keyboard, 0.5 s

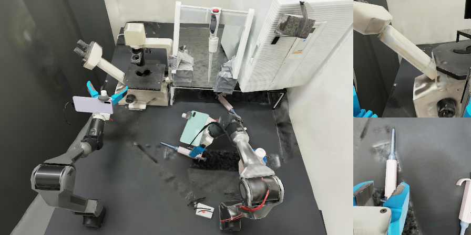R 106 918 442, -32 94 15, 39 -1 92, 56. L -302 773 709, 1 0 100, 99 12 -1, 157. Camera 992, 2 83 56, 100 -3 0

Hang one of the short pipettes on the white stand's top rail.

R> a2 f40 s9 x1 L> d20 f5 s19 k1 e4 l19 x24
